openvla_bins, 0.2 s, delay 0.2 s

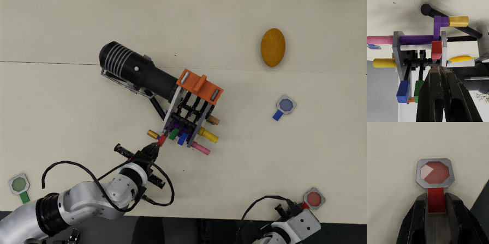R 293 215 803, 69 -39 62, 61 77 -20, 16. L -61 54 717, 37 -49 79, -87 -49 10, 0. Camera 840, 0 -25 -97

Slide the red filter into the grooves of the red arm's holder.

128 108 121 141 139 104 0 128 128 128 128 128 128 0
